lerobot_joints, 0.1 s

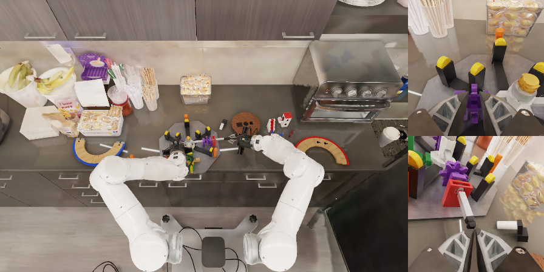R joints -162 63 110 -72 82 -36 17, 587 -95 49, 44 74 -50, 87 -21 44, 0. L joints 156 54 -129 -113 -132 -24 53, 550 177 70, 82 11 -56, 13 -99 -1, 14. Camera -111 26 1234, 51 1 -86, 1 -100 -1
{"right_j1.pos": -161.7, "right_j2.pos": 63.1, "right_j3.pos": 110.2, "right_j4.pos": -71.9, "right_j5.pos": 82.1, "right_j6.pos": -36.3, "right_j7.pos": 16.8, "right_grip.pos": 0, "left_j1.pos": 155.8, "left_j2.pos": 53.6, "left_j3.pos": -129.1, "left_j4.pos": -113.1, "left_j5.pos": -132.4, "left_j6.pos": -24.0, "left_j7.pos": 52.6, "left_grip.pos": 18}

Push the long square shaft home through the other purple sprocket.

{"right_j1.pos": -161.7, "right_j2.pos": 63.5, "right_j3.pos": 110.4, "right_j4.pos": -72.3, "right_j5.pos": 82.0, "right_j6.pos": -36.2, "right_j7.pos": 16.5, "right_grip.pos": 0, "left_j1.pos": 155.8, "left_j2.pos": 53.6, "left_j3.pos": -129.1, "left_j4.pos": -113.1, "left_j5.pos": -132.4, "left_j6.pos": -24.0, "left_j7.pos": 52.6, "left_grip.pos": 19}
